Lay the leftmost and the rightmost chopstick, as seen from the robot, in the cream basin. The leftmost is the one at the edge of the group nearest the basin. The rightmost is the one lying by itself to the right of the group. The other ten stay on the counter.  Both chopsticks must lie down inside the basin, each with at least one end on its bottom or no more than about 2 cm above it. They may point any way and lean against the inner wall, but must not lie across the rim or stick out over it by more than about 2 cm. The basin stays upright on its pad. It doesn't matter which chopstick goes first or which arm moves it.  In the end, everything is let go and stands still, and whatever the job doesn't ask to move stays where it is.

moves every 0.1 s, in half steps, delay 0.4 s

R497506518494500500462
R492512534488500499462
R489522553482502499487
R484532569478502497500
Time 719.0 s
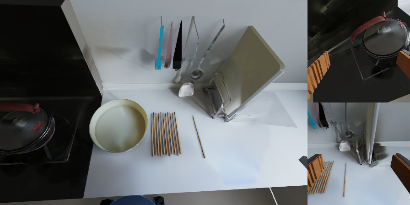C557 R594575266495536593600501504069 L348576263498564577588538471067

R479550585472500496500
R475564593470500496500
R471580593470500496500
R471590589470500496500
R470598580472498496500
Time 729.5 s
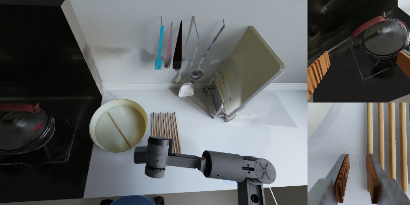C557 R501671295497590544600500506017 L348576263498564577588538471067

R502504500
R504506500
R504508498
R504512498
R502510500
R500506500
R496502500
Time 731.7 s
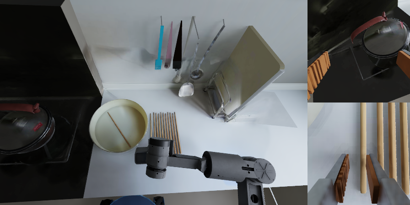C557 R502673295497590544600501506017 L348576263498564577588538471067

R504506498
R502508500
R502508500
R502508500
R502506500
R500504500
R500502500500500500484
R500502500500500500484
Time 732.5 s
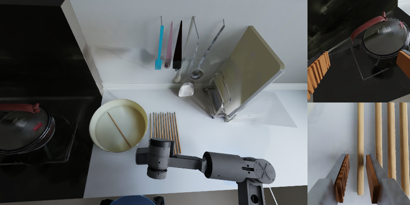C557 R503674294497590544600500506017 L348576263498564577588538471067

R502500502
R502496500
hold
hold
hold
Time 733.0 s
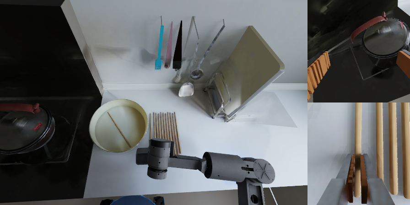C557 R503675294497590544600501506005 L348576263498564577588538471067

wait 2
R500490500
R500478500
R500462500
R502450500
R502436502
R502428502
R500430502
R498438500
R498450500
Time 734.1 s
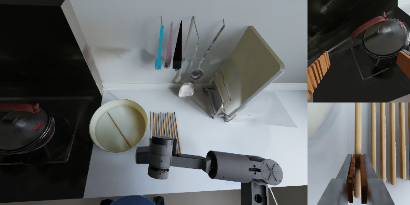C557 R503666294497590544600501506005 L348576263498564577588538471067

R498462502
R500480500
R500494500
hold
hold
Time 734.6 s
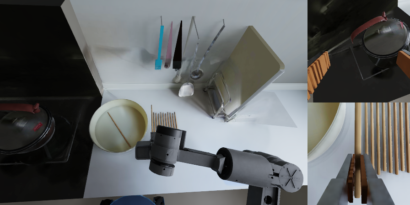C557 R504650295497590544600501506005 L348576263498564577588538471067

R492498504500494500497
R484494507500488500497
R471492512500482500497
R463490518500478500497
R453492521498472500497
R447492525498468500497
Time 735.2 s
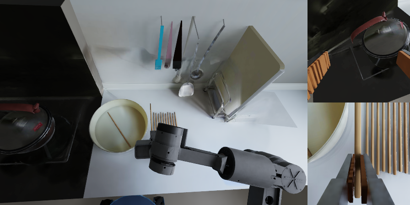C557 R503648295496590544600500509005 L348576263498564577588538471067

R438496527500464500497
R432500530500460500497
R436514527498460500497
R441526525498460502497
R465556514498478502497
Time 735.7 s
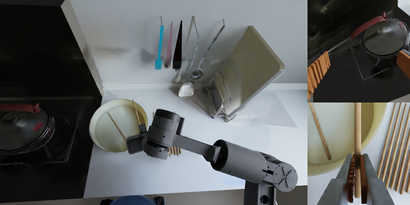C557 R491645301485590541594500535005 L348576263498564577588538471067

R488582505
R498576500
R500560500
R500544498
R498528498
